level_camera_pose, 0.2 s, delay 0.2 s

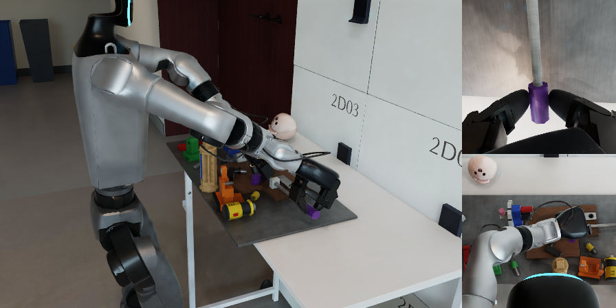R 174 479 793, -10 99 -7, 93 11 35, 18, tips -14 73 126, -15 100 124, -50 44 59. L 82 486 964, 24 96 15, 44 3 -90, 12, tips 7 74 121, 9 94 127, 46 41 54. Camera 514, 0 40 92, 100 -1 0
R544620448490599493593511535018t500500500i500500500m500500500 L520621491524596515544503410012t500500500i500500500m500500500

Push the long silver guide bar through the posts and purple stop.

R544621448487599497589513543000 L520621491524596515544503410000
